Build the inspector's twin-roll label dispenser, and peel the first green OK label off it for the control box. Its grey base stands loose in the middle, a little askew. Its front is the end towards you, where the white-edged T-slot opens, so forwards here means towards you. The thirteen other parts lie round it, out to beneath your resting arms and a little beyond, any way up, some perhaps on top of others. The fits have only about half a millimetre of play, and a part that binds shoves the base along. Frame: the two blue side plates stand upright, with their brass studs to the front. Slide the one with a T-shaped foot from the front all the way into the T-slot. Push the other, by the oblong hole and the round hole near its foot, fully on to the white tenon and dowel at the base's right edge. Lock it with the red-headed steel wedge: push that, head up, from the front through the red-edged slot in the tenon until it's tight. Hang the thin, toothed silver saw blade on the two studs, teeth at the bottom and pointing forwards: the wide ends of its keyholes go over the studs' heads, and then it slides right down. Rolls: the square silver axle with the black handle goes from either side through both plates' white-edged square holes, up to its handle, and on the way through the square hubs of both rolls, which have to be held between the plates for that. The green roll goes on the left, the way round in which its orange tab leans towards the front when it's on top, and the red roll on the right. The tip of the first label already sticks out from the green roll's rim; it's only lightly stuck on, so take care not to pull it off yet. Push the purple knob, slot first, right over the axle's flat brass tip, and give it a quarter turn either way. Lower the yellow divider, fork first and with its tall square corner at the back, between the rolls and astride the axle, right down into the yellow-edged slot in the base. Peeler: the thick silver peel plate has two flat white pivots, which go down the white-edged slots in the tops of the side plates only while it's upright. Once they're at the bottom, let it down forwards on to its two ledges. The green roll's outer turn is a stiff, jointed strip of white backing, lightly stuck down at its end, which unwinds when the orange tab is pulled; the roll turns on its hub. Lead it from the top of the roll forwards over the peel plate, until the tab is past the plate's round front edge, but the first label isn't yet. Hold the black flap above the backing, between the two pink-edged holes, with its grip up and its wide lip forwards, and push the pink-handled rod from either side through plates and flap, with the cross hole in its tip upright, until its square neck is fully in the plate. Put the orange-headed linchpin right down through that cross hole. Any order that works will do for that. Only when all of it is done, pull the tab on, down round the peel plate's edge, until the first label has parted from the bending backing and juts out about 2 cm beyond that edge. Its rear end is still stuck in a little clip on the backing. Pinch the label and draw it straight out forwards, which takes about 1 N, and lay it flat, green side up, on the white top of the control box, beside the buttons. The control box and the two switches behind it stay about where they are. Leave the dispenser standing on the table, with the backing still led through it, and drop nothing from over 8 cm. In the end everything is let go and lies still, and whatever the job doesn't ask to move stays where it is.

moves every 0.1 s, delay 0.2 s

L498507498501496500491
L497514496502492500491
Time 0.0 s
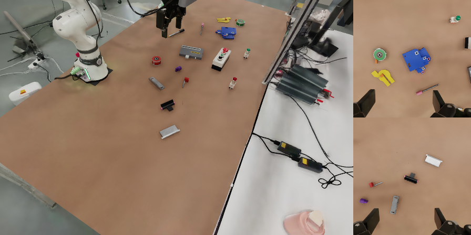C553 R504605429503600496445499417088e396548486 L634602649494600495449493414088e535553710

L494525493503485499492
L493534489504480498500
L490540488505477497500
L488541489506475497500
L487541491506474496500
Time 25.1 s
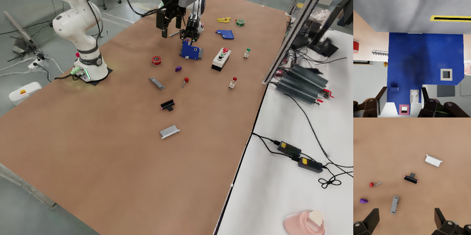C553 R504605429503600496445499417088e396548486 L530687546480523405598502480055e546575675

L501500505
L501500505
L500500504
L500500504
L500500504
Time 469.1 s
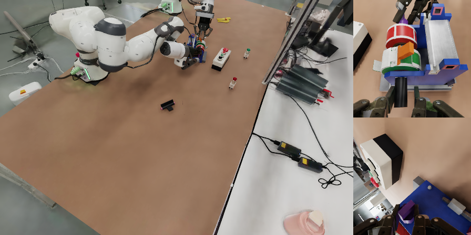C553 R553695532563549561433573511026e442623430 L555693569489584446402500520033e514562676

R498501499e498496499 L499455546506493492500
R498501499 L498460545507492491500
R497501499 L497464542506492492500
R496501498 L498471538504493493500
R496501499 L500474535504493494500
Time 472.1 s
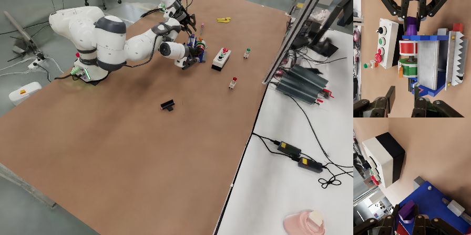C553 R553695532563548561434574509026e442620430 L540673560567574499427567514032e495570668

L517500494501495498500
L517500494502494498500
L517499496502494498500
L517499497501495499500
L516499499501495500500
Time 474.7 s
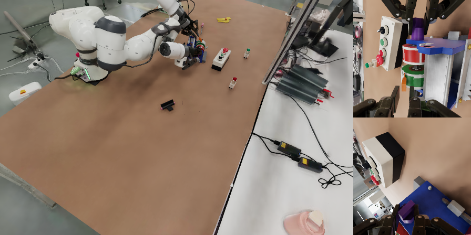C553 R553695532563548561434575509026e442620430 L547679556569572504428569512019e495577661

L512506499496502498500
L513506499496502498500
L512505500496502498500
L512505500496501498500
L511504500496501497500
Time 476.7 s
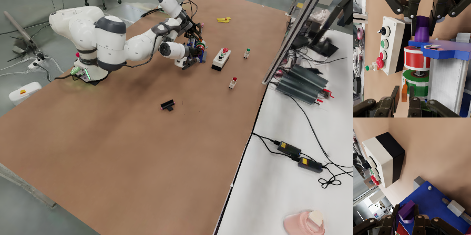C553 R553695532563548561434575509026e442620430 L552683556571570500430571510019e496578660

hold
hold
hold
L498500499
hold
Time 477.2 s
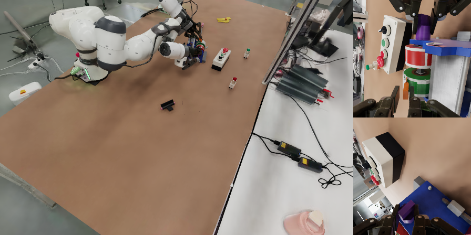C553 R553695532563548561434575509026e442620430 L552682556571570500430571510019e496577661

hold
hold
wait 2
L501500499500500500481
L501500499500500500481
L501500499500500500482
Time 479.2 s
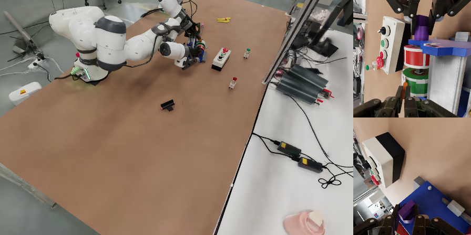C553 R553695532563548561434575509026e442620430 L551682556571570500430571510007e496577661

L482497505504498504493
L481498506504498505493
L479499506504498506493
L477499507505499506493
L476499507505499506493
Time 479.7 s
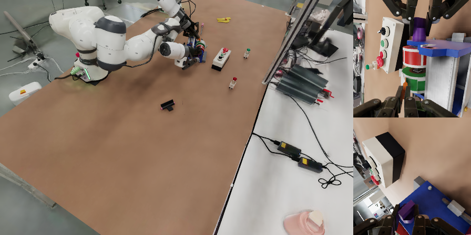C553 R553695532562548561434575509026e442620430 L548681556570571501429570510007e495577661

L475499507505499506493
L475499507504499505493
L475500508504499505493
L475500508504499505493
L474500508504499504493
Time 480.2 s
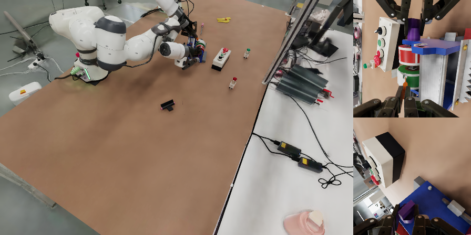C553 R553695532562548561434575509026e442620430 L545680557569572502428569511007e495576662

L474500508504499504493
L474501508503499504493
L474501508503499504493
L474501508503499504493
L473501509503498504493
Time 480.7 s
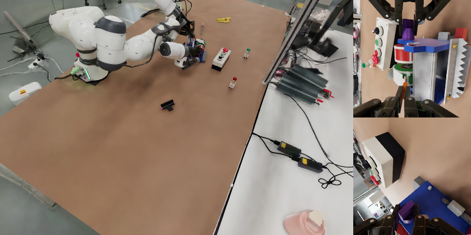C553 R553695532562548561434575509026e442620430 L541680557569572503428568512007e494576662

L473501509502498504493
L473501509502498504493
L473502509502498503493
L473503509502498503493
L473503509502498504493
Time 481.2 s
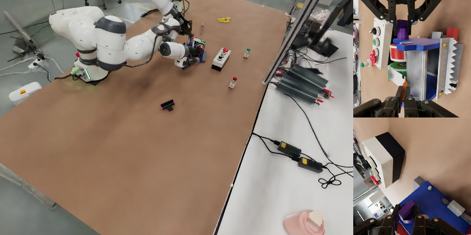C553 R553695532562548561434575509026e442620430 L537680558569572503428568512007e492576663

L477503508502498504493
L478503508502498504493
L478503508502498504493
L479503508502498504493
L478503508502498504493
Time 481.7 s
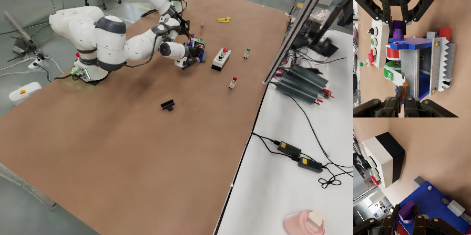C553 R553695532562548561434575509026e442620430 L533680558569572503428568512007e491576663

L478503508502498503493
L479504508502498503493
L480505508502498503493
L482505508502498504493
L484505508502498504493
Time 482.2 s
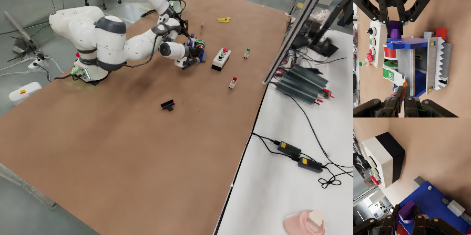C553 R553695532562548561434575509026e442620430 L531680559569572503428568512007e491576663

L485505507502498504493
L485505507502498504493
L485505507502498504493
L487504507502498503493
L492502506
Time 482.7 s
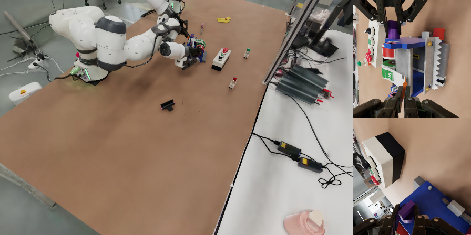C553 R553695532562548562434575509026e442620430 L529681559568574504427567512007e490576663

L497501505
L500500504
L502501503
L502501502
L502501501
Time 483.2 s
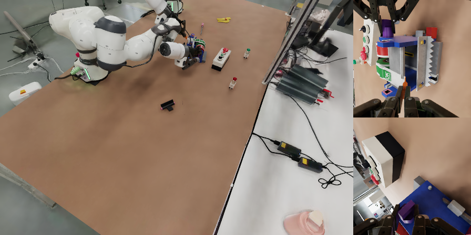C553 R552695532562548562434575509026e442620430 L527681560566575505425565511007e490576663

L502501501
L502501501
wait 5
R501501499500500500514 L501501500500500500514
R501501499500500500512 L501501500500500500510
R501501499500500500512 L501501500500500500510
R502499498500501499506 L501500497
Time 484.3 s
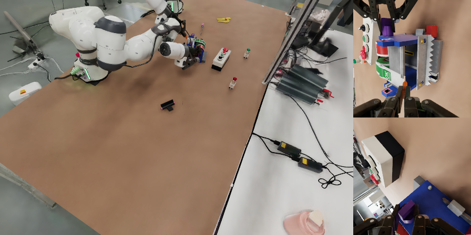C553 R552696533562549562433574508035e442621430 L527681561566575507425565512017e490576663

R504496498 L500500495
R504496498 L500500495
R504496498 L500500495
R504496498 L500500495
R504496498 L500500495
R504496498 L500500496
R504496498 L501499497
R504496499 L501499497
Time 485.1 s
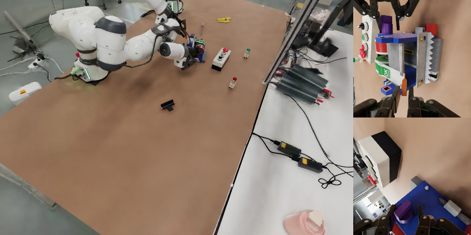C553 R552697532562549562433574508038e442621430 L527682561566575507425565512017e490576663

R503496500 L501499498
R503496501
R503496501
R495491493 L492490498
R486486485 L484480498
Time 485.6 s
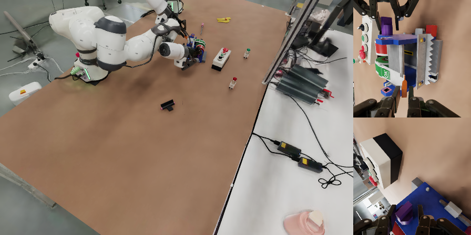C553 R552696532562549561434574508038e441620429 L527682561566575506425565512017e490576664

R477484473499499501500 L484474504495497500500
R469483464498497503500 L487469513492494501500
R468486464497496504500 L492471519491492501500
R467493460494494507500 L501478527490490502500
R468499457492493510500 L509487532488488503500
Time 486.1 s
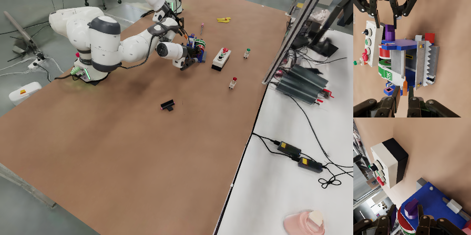C553 R549691524564547561435575510038e435616425 L522675558565576502424564507017e490573666

R469503454490493512500 L515494534487487503500
R475504464491495511500 L513497529489490503500
R476506462490495513500 L514497528489491503500
R475509460490495514500 L513496528488491503500
R475511454490495516500 L515496529487489503500
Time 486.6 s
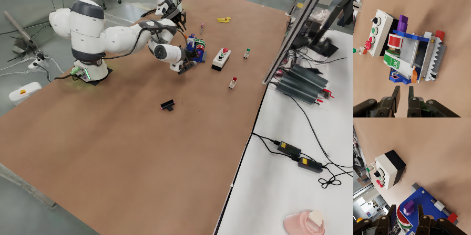C553 R542689510556554563431572500038e424601423 L526673565561579500421561489017e493567672

R480508457491497514500 L512496527489491502500
R483506453491497514500 L513495528489491503500
R484504452492496514500 L513495528488490503500
R483504449492496514500 L514496529486489504500
R487502455493497512500 L511496527489491504500
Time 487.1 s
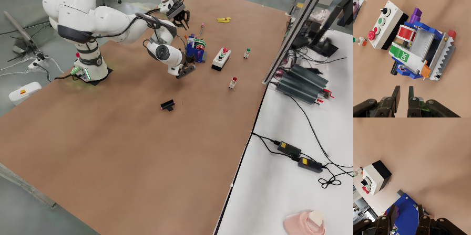C553 R536693497544566561423563488038e419586429 L530673570558581496421555472017e496561678

R487501454492497512500 L511496528489491504500
R485501453492496512500 L512495528488490505500
R484501449491495513500 L514496529487488505500
R488500456492496512500 L511496527489490504500
R488499456492496512500 L511496528490490505500
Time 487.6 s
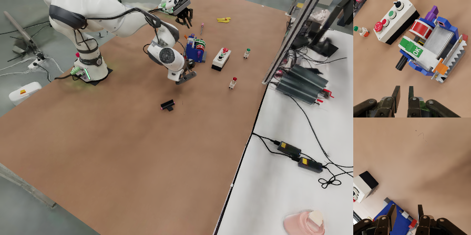C553 R530695480531575559417552478038e417577435 L536673577554583491423545454017e500557685

R488499455492495512500 L511497528489490506500
R487499451492494513500 L513497529488489506500
R490498458493496512500 L511497526489490505500
R491497457493496512500 L511497527489490506500
R489497456493495512500 L511497527489489507500
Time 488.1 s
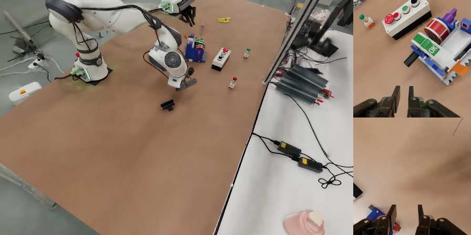C553 R526697467519581556414541469038e417574437 L541673582552585487427536442017e504553691

R487497451493495513500 L513497529488488508500
R490496458494496511500 L511497526490490506500
R490495457494496511500 L511497527490489507500
R489496456495495512500 L510497528489488508500
R488498452495495513500 L512498529488487508500
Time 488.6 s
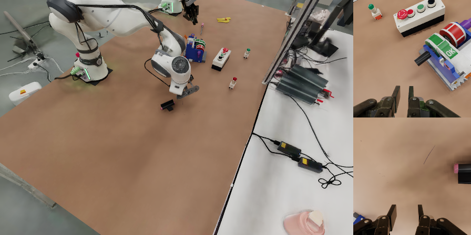C553 R521698452506586551413530460038e419575438 L546672588548586483432523430017e509551698

R489499449495495514500e520512501 L515498533486486510500
R491501449496495513500e523518498 L516498535485484511500
R494502458497495511500 L513497533487486510500
R495503460498495511500 L513497535487485512500
R494503459498494511500 L514497537485483513500
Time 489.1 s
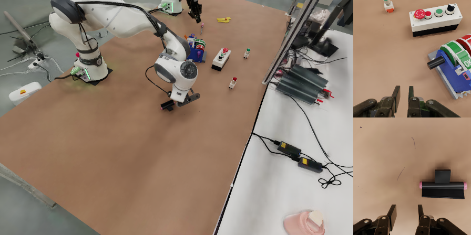C553 R515698435490589545414515452038e423578437 L553672595543587477444506418017e514549706

R494503459498494510500 L516497539484481515500
R495502460499495509500 L517498541484480516500
R497501467499495508500 L516497540484480517500
R497500472500496507500 L514497538484480517500e510499544
R500499481500497505500 L512497534484480517500e508500540
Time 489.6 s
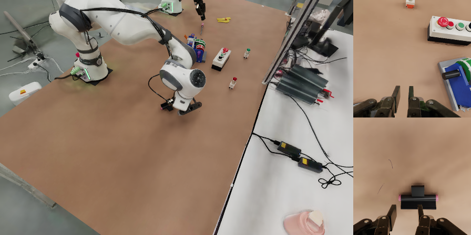C553 R512700422476588541416503446038e428585435 L563672606535588469466481408017e519548717

R501498488500498503500 L510498531485479518500
R501497492 L507498527485479519500
R499496494 L504499523486479519500
R499495494 L499499518490484515500
R498495493 L498499515491485515500
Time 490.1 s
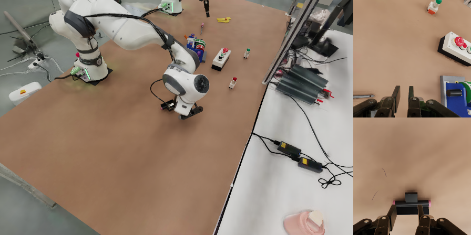C553 R512701420474588541417502445038e430588434 L570672614528588461491462408017e522548725

R499496494 L496499512491485515500
R500498496 L496499511491486515500
L492500509493490512500
L491500508493491512500
L491499507493491513500
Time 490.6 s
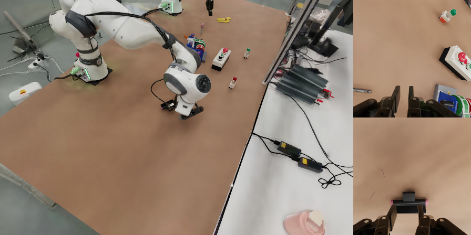C553 R512699418472587540417500444038e431588435 L574672618524587456511453412017e524548729

L492499508493490514500
L493499508493491513500
L490499506494494511500
L487499505496497508500
L485500503497499507500
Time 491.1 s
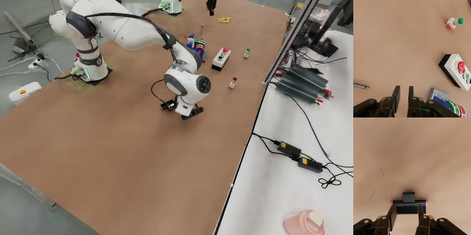C553 R512700418472587540417500444038e432589435 L577671620520586453526449418017e526549732

L485500502497499506500
L486500502498500505500
L487500502498500505500
L488500502498500504500
L492499502498500503500
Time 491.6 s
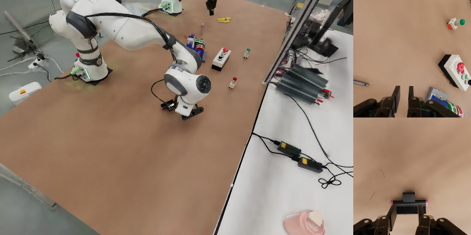C553 R512700418472587540417500444038e432589435 L575672620519586452527449418017e527550734

L496499501
hold
hold
hold
L502501499
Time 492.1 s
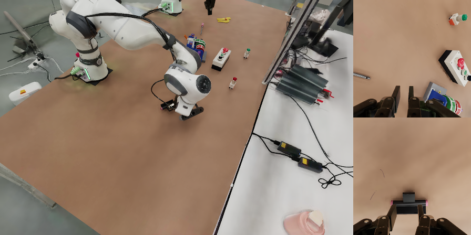C553 R512700418472587540417500444038e432589435 L573671621516585450529448420017e529551737

L502501500
L502501500
L502501500
L502501500
L502501500
L502501500
L507501503498494505500
L512501506495489511500
L515500509493485516500
L514497508490484518500
L511494507489483520500
L509492506488484521500
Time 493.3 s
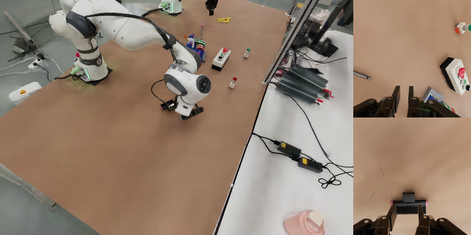C553 R512700418472587540417500444038e432589435 L578673624513585450546450427017e532552740

L508492506488484523500
L507492506488484524500
L506492505489484525500
L507491504489484525500
L508490503489484525500
